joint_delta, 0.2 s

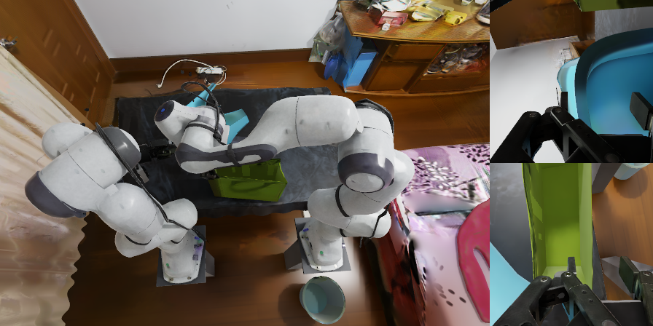R joints -23 8 92 -113 -10 95 -8, 207 116 1021, -5 -31 -95, -98 18 0, 50. L joints 24 -3 17 -154 -64 86 72, 353 282 972, 27 -96 -12, 12 16 -98, 68. Camera -197 42 1842, 46 -3 -89, -7 -100 0

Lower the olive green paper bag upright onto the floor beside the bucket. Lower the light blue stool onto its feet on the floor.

R511494488504505498493501 L502459499466472515478500
